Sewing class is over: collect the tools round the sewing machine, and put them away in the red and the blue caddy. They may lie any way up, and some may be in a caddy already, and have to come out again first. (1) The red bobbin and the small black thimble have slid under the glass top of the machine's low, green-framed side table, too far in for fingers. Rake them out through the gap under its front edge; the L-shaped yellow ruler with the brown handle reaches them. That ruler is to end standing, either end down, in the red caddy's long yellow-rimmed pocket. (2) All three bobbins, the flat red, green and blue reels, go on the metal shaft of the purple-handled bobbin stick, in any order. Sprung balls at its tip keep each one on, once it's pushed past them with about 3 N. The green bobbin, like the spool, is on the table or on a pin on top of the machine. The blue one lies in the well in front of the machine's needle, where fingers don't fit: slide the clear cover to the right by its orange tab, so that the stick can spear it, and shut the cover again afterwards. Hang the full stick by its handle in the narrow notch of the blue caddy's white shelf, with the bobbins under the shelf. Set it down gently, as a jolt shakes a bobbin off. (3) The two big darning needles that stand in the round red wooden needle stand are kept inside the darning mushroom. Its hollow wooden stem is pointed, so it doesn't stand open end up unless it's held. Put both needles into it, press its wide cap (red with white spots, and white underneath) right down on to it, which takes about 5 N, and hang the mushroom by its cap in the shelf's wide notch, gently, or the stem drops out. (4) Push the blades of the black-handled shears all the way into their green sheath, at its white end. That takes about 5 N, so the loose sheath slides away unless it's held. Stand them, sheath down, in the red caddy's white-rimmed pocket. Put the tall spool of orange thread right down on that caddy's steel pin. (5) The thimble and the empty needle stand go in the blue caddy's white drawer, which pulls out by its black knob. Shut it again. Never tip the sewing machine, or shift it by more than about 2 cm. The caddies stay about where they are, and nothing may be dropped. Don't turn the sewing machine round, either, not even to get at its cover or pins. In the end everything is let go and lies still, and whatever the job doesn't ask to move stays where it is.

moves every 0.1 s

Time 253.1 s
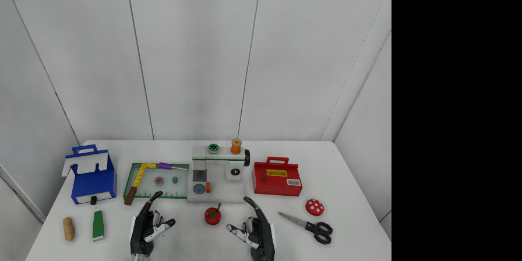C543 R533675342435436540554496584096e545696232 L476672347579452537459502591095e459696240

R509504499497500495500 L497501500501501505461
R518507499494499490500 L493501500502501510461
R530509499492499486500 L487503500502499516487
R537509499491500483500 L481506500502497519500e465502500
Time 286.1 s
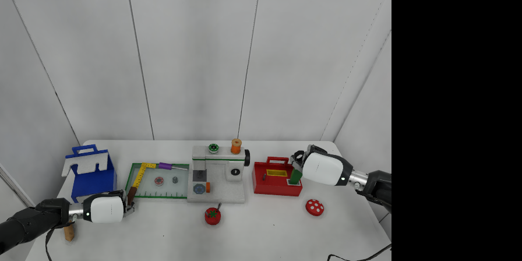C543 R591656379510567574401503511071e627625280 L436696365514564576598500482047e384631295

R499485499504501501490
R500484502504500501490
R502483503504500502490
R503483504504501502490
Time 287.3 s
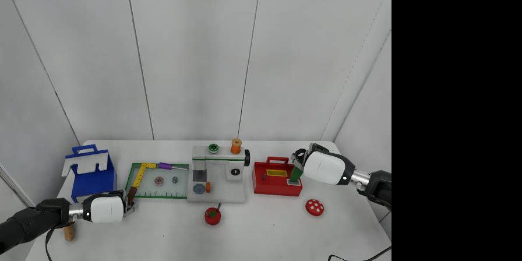C543 R591653379510565575401501511071e627624279 L436696365514564576598500482047e384631295

hold
hold
hold
R500502503495500501490
R501503506491500502490
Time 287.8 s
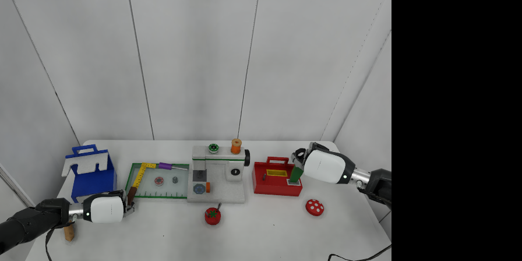C543 R592653380509568573401501512071e627624280 L436696365514564576598500482047e384631295

R503504508493500501490
R502506508496499500490
R502507506
R501509503
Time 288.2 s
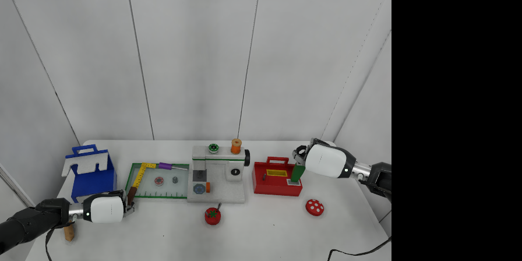C543 R593653383509571570401500512071e625623283 L436696365514564576598500482047e384631295

R499511500e499497502
R498513498e500497501
R499513498
R500512497
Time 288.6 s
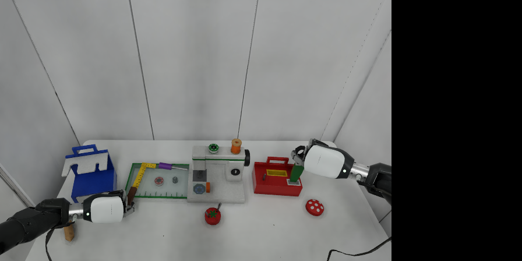C543 R592654383508570571401500511071e625623284 L436696365514564576598500482047e384631295

R500510498
R501510498
R501509498
R500509498
R500509498
R500508498
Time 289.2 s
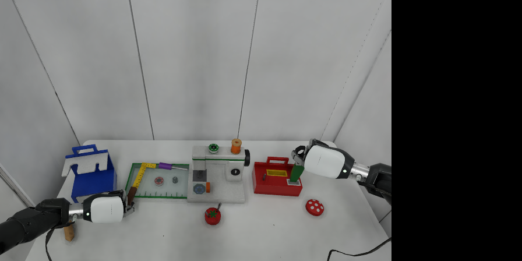C543 R593654383508570571401500511071e625623284 L436696365514564576598500482047e384631295

R500507498
R500507498
R500506498
R500506498
R500506499
R500505499
R499505498
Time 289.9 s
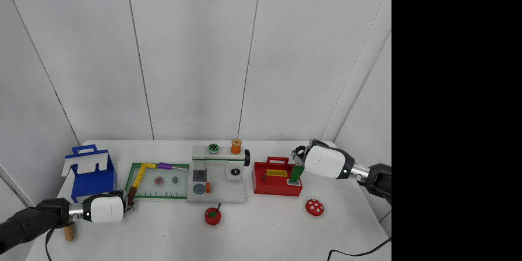C543 R593654383508570571401500511071e625623284 L436696365514564576598500482047e384631295

R499505498
R500504499
R500504499
R500505499
R500504499
R500504499
R499504499
R499504499
R500495499499501500490
R501485499
R500487496
R498488495500501500490
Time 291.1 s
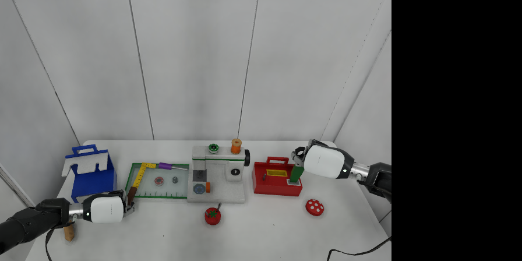C543 R592654382509572569401501512071e625621283 L436696365514564576598500482047e384631295

R498489495
R498489494
R498484496503500501490e503487494
R499483499503500501490e502488497
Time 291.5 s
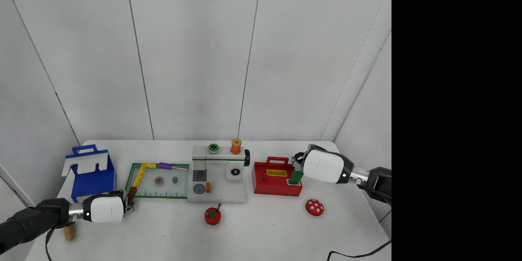C543 R591657378510575566401502512071e627620281 L436696365514564576598500482047e384631295

R500483502503500500490
R499480505505500501490
R500480505505500501490
R500481505505501501490
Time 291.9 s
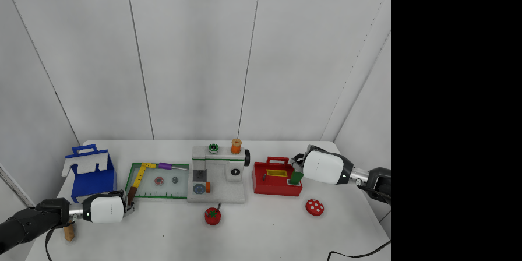C543 R591657378510575565401503512071e627619281 L436696365514564576598500482047e384631295

R500480505505501501490
R500484504504500501490
R500487504503500501490
R500493503
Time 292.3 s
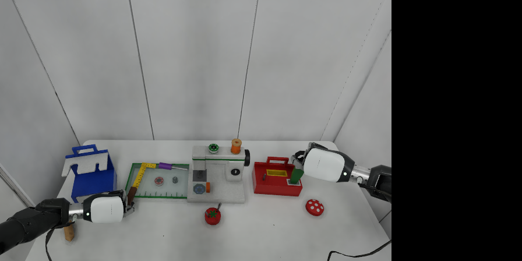C543 R591654379510574567401502512071e627618281 L436696365514564576598500482047e384631295

R500496502
hold
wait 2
R501500504495500502490
R502500507491500503490
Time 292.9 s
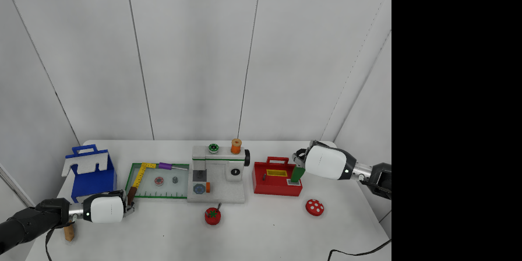C543 R592653380509576564401501513071e626618282 L436696365514564576598500482047e384631295

R503501509493500501490
R501504508496499500490
R501506505
R500509502e496493507
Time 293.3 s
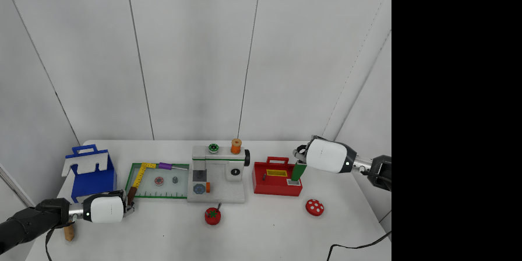C543 R593653383508579561401500513071e624617286 L436696365514564576598500482047e384631295

R499511500e497492505
R499511499
R499511498
R499511498
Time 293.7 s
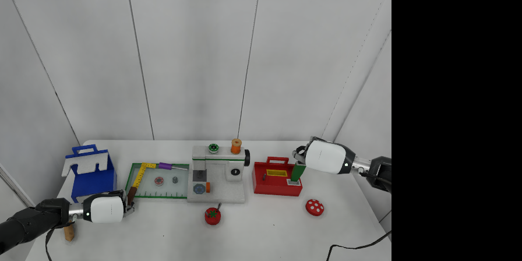C543 R593654383508578562401500513071e624615287 L436696365514564576598500482047e384631295

R499510498
R499509498
R499508498
R498508498
R498508497
R499507498
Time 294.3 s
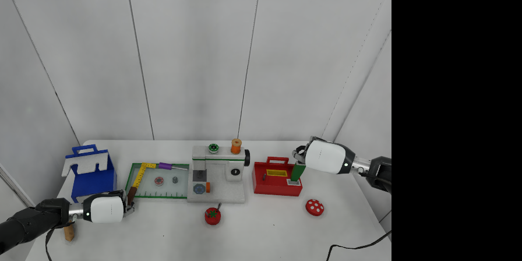C543 R593654383508578562401500513071e624615287 L436696365514564576598500482047e384631295

R499506498
R499506498
R499505498
R500505498
R500504499
R500504499
R500504498
R499504498
R499503499
R499503498
R499503498
R499503498
R499503498
R499503498
R499503498
R500494498499500500490
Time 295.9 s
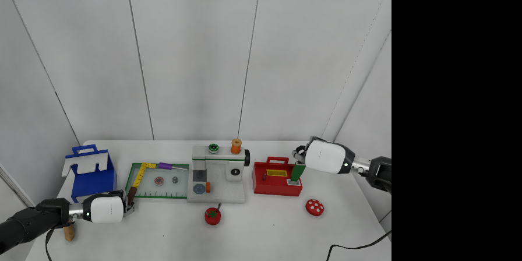C543 R593654383508578562401500513071e624615287 L436696365514564576598500482047e384631295

R500484498
R499485496498501500490
R498486496
R497488496
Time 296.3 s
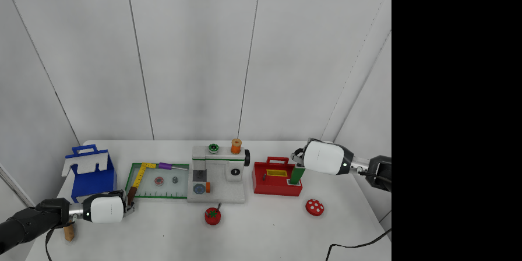C543 R591654381509581558401502512071e624613286 L436696365514564576598500482047e384631295

R498486497502500501490e502486496
R498484497e501485496
R500484500
R500482503504500501490
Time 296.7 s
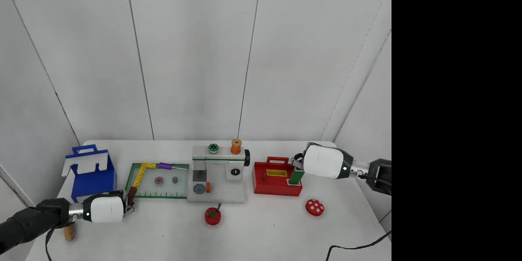C543 R591656378509583555401503512071e625611285 L436696365514564576598500482046e384631295

R501482505504501502490
R501482506504501501490
R501482506505501501490
R501481506505501501490
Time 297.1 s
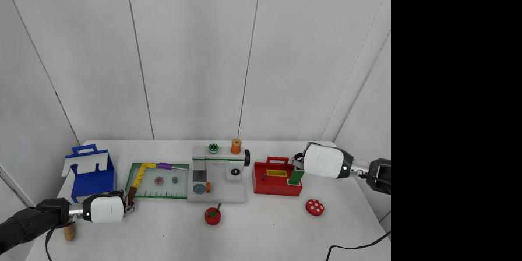C543 R591655378509583555401503512071e625610285 L436696365514564576598500482046e384631295

R501485504504501501490
R501489504503501501490
R501494502
R501498501
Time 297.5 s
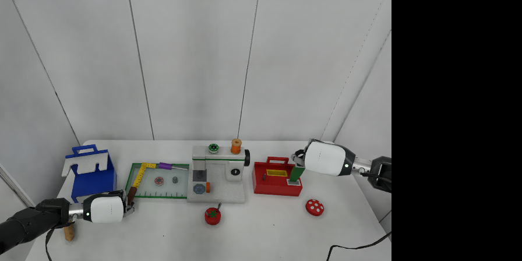C543 R591652379508581558401501512071e625610285 L436696365514564576598500482046e384631295

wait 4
R500501502497500501490
R500502504493499501490
R501502506491500501490
R500502507492500501490
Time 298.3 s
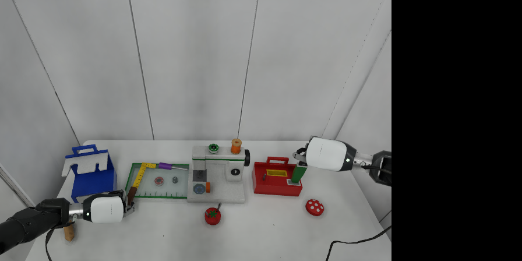C543 R593652380508586551401501514071e623609287 L436696365514564576598500482046e384631295

R501504506495499501490e490491515
R502506504497499500490e491492512
R503509503498500498490
R500508501
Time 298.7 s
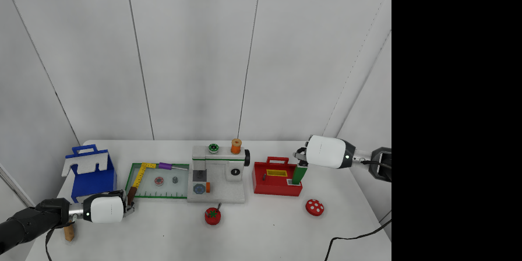C543 R594654382508588547401502514071e621607291 L436696365514564576598500482046e384631295

R497508500
R497510499
R497510499e496497505
R497508499e496496505
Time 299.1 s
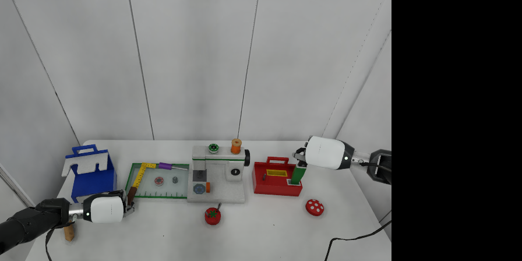C543 R594656382508587548401501515071e620607292 L436696365514564576598500482046e384631295

R498507498
R497502499
R498502499
R497502499
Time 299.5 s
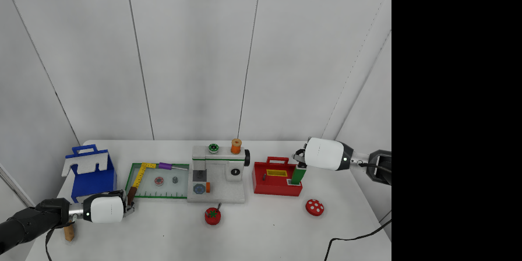C543 R593656382508588548401501514071e620607292 L436696365514564576598500482046e384631295

R498501499
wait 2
R500509500
R501517500
R501515500
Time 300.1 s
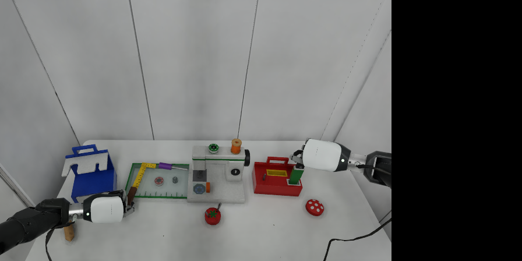C543 R592659382507587548401501513071e619608293 L436696365514564576598500482046e384631295

R503515499
R503514499
R502513500
R501512499
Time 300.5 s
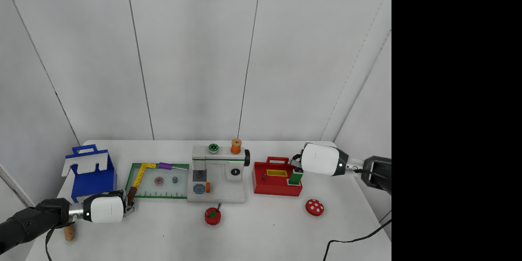C543 R593663382507588548401501513071e619610294 L436696365514564576598500482046e384631295

R501509500
R502509499
R502510499
R502510499e498501504
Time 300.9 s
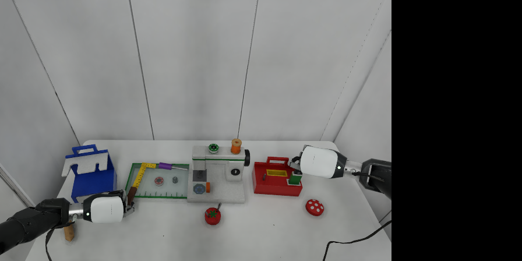C543 R592666382507588548401501513071e619612294 L436696365514564576598500482046e384631295

R502507500e497500504
R502506499
R502502500
R502502500
R502502499
R502502499
R502502500
R501502500
R501502499
hold
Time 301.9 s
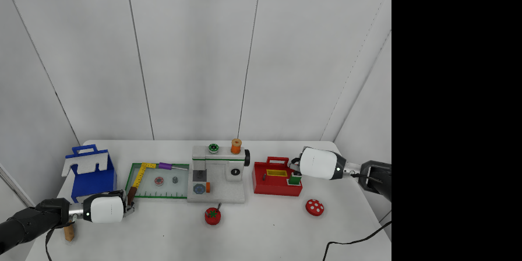C543 R593667382507588548401501513071e618612295 L436696365514564576598500482046e384631295

R500501499500499500530
R501500500500500500530
R501501500500500500517
R499499500501500500506
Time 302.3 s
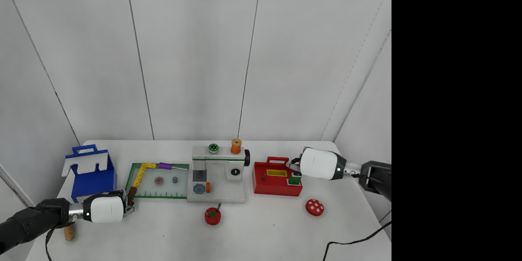C543 R593667382507588548401501513086e618612295 L436696365514564576598500482046e384631295

hold
hold
hold
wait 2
R499492490
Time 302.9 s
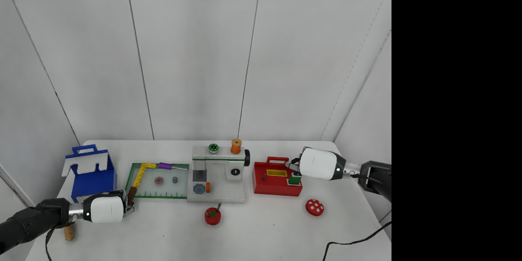C543 R592667381507588548401501513087e619611294 L436696365514564576598500482046e384631295

R498484479500501499500
R482473479496507502500
R466467484493512505500
R455471493493510506500
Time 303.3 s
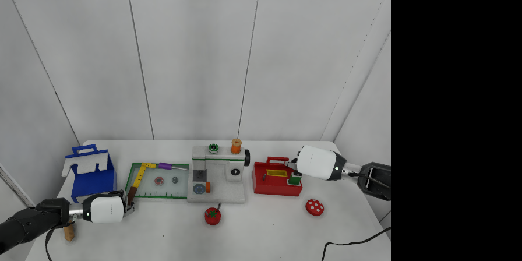C543 R587660375511591540404500527087e623603287 L436696365514564576598500482046e384631295

R454476501494508505500
R464483504495507504500
R464486508495507504467
R463488511494510504467
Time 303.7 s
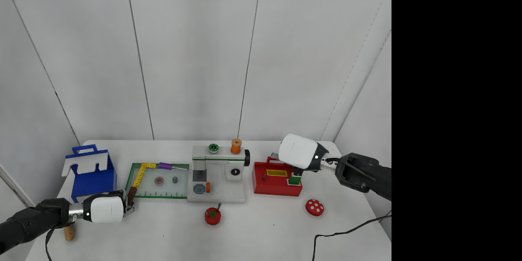C543 R574655377510595529409497541067e620599290 L436696365514564576598500482046e384631295

R466489510495508503488
R464488511495507504500
R464489513494510504500
R467490512496508503500
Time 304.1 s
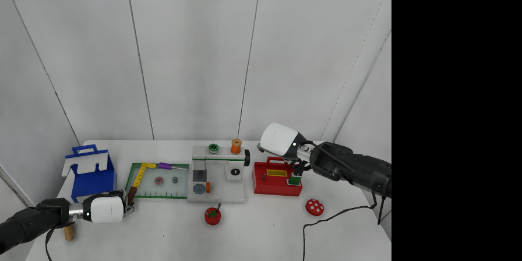C543 R562651382509598520416497554059e613597298 L436696365514564576598500482046e384631295

R465490513495507504500
R466491516494510504500
R469490516495509503500
R469492518496508503500
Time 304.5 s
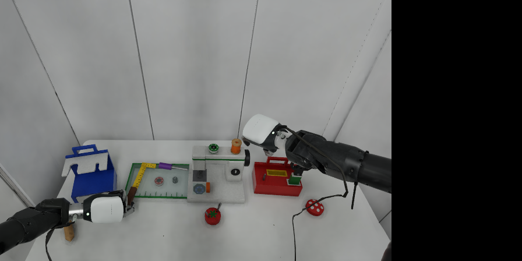C543 R550649387506599510424498565059e604596307 L436696365514564576598500482046e384631295

R473495519496508503500
R475497518496507503500
R479497516497506502500e478507517
R488497510499503501500e488507510
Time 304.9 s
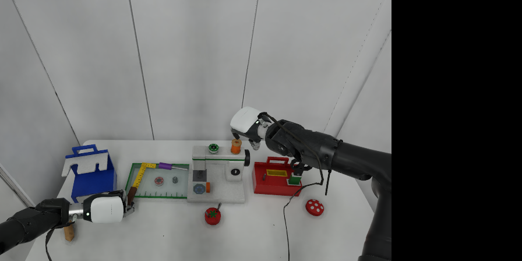C543 R541648393503600505430499572059e594596314 L436696365514564576598500482046e384631295

R489498509499502502500
R493505508497503501500
R494505508498503501500
R492504506498501501500
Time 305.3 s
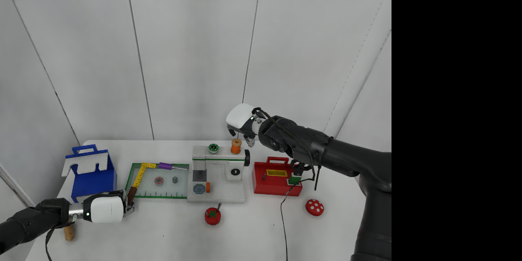C543 R539648396502600503433499574059e590598316 L436696365514564576598500482046e384631295

R493504505498501501500
R494503506498502501500
R494503505
R494503505498501501500
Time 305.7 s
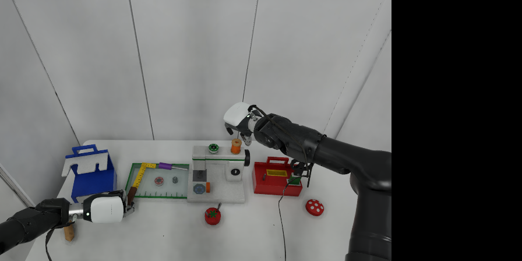C543 R537649399502600501435500576059e587598318 L436696365514564576598500482046e384631295

R495502502
R497501501
hold
hold
